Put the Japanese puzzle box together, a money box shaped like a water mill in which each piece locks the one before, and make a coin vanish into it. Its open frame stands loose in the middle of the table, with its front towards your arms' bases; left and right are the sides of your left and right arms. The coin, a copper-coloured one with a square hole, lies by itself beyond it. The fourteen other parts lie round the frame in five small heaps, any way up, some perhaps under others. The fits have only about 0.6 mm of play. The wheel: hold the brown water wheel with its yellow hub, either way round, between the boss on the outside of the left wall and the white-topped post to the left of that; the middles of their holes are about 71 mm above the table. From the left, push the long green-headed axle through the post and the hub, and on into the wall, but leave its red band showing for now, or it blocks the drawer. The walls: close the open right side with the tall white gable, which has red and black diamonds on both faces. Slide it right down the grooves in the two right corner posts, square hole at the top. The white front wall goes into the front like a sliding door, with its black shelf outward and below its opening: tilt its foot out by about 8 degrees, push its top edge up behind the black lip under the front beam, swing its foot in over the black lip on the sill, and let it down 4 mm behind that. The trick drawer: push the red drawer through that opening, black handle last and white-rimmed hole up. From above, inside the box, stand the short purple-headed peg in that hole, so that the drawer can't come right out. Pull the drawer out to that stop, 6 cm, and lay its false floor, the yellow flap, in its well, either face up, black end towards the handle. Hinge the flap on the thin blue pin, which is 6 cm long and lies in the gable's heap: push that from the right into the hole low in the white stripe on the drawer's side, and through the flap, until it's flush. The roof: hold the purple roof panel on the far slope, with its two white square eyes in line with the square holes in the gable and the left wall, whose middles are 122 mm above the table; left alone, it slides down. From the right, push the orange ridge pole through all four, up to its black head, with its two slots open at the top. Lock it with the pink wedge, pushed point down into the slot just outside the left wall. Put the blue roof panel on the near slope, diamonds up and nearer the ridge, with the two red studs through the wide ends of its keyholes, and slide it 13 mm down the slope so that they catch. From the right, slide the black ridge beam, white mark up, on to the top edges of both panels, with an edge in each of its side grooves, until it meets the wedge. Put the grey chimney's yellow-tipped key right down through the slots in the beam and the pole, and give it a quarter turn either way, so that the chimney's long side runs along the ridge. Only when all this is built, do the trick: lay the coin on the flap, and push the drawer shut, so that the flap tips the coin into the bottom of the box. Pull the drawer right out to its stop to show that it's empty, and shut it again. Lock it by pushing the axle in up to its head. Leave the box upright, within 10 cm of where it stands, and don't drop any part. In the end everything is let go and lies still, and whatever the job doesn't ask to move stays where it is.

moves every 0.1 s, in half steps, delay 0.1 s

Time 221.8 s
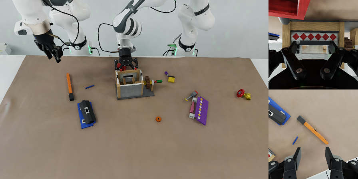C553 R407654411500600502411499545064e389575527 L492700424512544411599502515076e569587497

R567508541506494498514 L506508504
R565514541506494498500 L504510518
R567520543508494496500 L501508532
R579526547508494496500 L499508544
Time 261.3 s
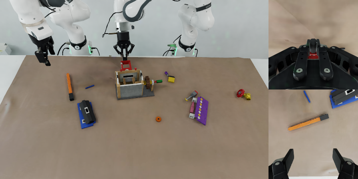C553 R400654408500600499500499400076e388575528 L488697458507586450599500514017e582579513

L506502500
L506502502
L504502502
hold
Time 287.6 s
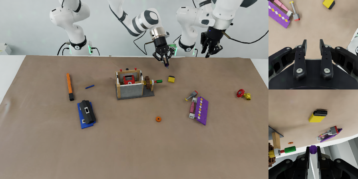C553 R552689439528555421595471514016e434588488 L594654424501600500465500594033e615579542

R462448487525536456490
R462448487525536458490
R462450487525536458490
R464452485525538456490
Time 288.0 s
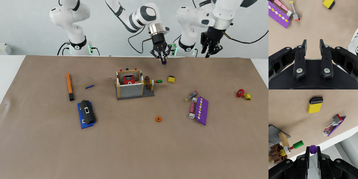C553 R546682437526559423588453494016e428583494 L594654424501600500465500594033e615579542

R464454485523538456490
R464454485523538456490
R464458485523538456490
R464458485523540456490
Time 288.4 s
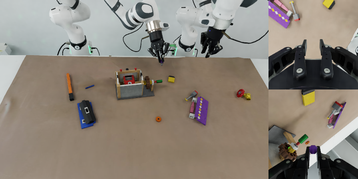C553 R541676434524563426575440473016e424580499 L594654424501600500465500594033e615579542

R462458483521540458490
R464460483521540458490
R464462483521542458490
R464464481521542458490
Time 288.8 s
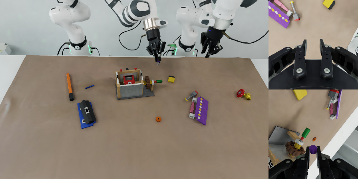C553 R535673431521566428557432454016e420578505 L594654424501600500465500594033e615579542

R476470488515530466490
R478472488512528468490
R480476490512528470490
R482476490512526470490
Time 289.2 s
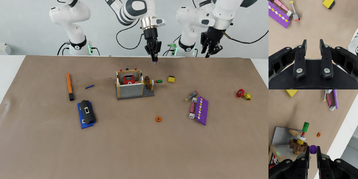C553 R531671429519568429542429443016e418577509 L594654424501600500465500594033e615579542

R490476494510520476490
R490478494508518478490
R490478494508520478490
R490480494508520476490
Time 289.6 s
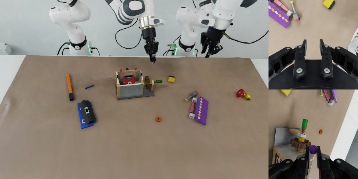C553 R528669427518570431530429436016e417576511 L594654424501600500465500594033e615579542

R490478492510522476490
R492480494508520478490
R496480496506514482490
R502482500504510484490
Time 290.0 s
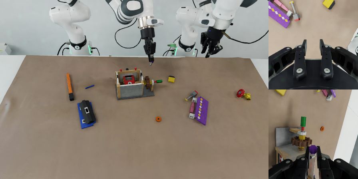C553 R526669426517571432520430432016e417576512 L594654424501600500465500594033e615579542

R504482500504506486490
R506484500502506488490
R506482500502504490490
R506486502502504492490
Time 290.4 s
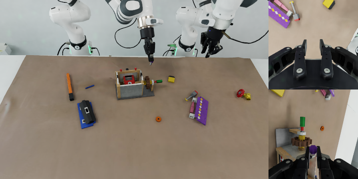C553 R526668426518571432517430431016e416576513 L594654424501600500465500594033e615579542

R504490502
R502494502
hold
hold
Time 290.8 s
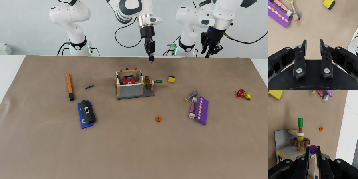C553 R526666426519571432514430430016e416576514 L594654424501600500465500594033e615579542

R502504502
R502504504
R502502502
hold
hold
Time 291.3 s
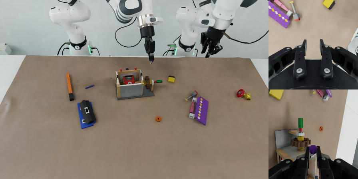C553 R526666426519571432514430430016e416576514 L594654424501600500465500594033e615579542

R490500494504512490490
R478498486510524482490
R468496482514532474490
R462492477514536472490
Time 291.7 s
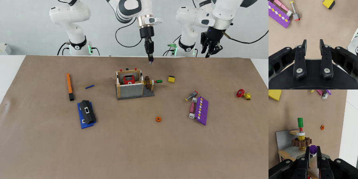C553 R524667425518573434503433426016e415576515 L594654424501600500465500594033e615579542

R458492477514538470490
R458494479512540470490
R458496481512542470490
R458500481512542470490
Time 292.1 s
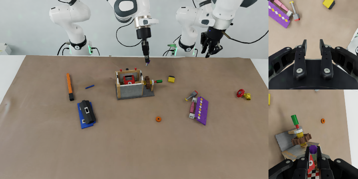C553 R519666421516576437477441423016e414575516 L594654424501600500465500594033e615579542

R458502479512542470490
R458504477512542472490
R456506475512542472490
R458508475512542472490
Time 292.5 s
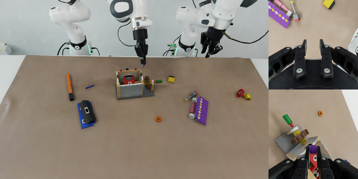C553 R513667419514579440451452427016e413575518 L594654424501600500465500594033e615579542

R458510475512542472490
R460512477512542474490
R460514477512542474490
R462516479512544474490
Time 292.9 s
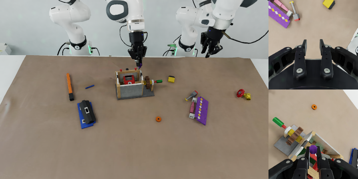C553 R508669415512581443430466437016e413575518 L594654424501600500465500594033e615579542

R462518479512544474490
R462520479512544476490
R464522479510544476490
R466524479510544476490
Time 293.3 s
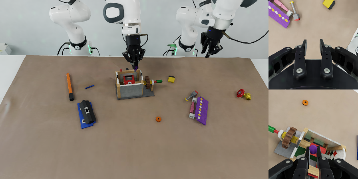C553 R502671413510584446413481454016e412575517 L594654424501600500465500594033e615579542

R468526480510546476490
R470528480512546476490
R476536482510538480490
R484542486508530484490
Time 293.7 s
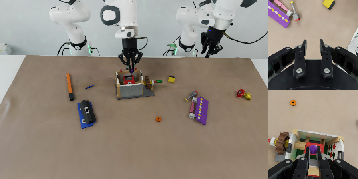C553 R497674411507585448403494476016e412575517 L594654424501600500465500594033e615579542

R492544488508522488490
R500544490506512492490
R506542490504504496490
R510540490
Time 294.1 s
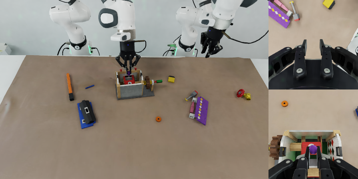C553 R495678410507586450401499486016e412575515 L594654424501600500465500594033e615579542

R510538488
R512536488
R512536488
R512530490
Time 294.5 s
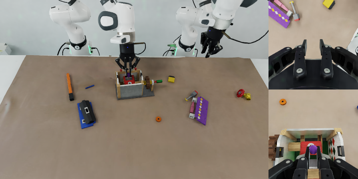C553 R495681410506586450401500487016e413575514 L594654424501600500465500594033e615579542

R512526490
R512520490
R512516490
R512516490
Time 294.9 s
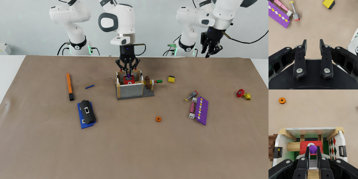C553 R495682410507587450401500487016e413575512 L594654424501600500465500594033e615579542

R512516490
R510514490
R510510490
R508502492
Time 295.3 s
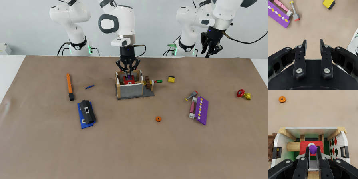C553 R495685410507586450401499485016e414576511 L594654424501600500465500594033e615579542

R508496494
R506494496
R502494498
hold
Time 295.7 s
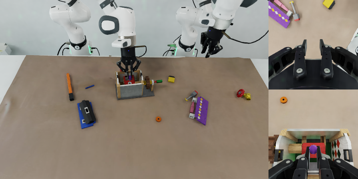C553 R497684409508586450401500485016e414576509 L594654424501600500465500594033e615579542

R496500502
R496500502
R496500502
R496500502
R496500502
hold
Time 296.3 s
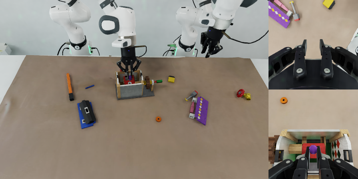C553 R496684409507587450401500485016e414576509 L594654424501600500465500594033e615579542

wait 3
R500504502
R500508500
R500508500
R500508500
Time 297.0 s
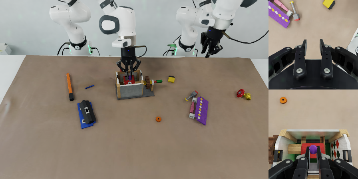C553 R496684409507586450401499485016e414576509 L594654424501600500465500594033e615579542

R500508502
R500508502
R500508502
R500506500
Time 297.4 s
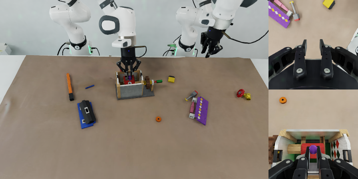C553 R496685409507586450401499485016e414576509 L594654424501600500465500594033e615579542

R500504500
hold
hold
R502504498
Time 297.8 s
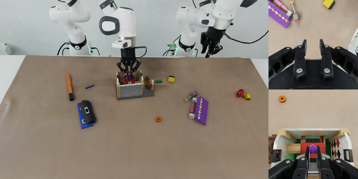C553 R496686409507587451401499485016e414576508 L594654424501600500465500594033e615579542

R502508498
R502508498
R502506500
R502504500
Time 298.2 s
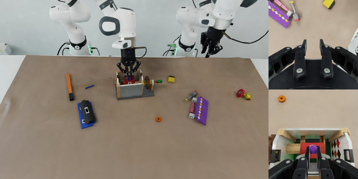C553 R496687409506587450401499485016e414576507 L594654424501600500465500594033e615579542

hold
R502504498
R504510498
R504510498
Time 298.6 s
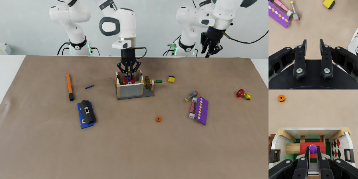C553 R496687409506586450401499485016e414576507 L594654424501600500465500594033e615579542

R504508498
R502504498
hold
hold
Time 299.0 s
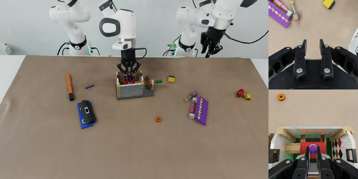C553 R496688409507587450401499485016e414576506 L594654424501600500465500594033e615579542

R500502498
R500506498
R500510500
R500514500
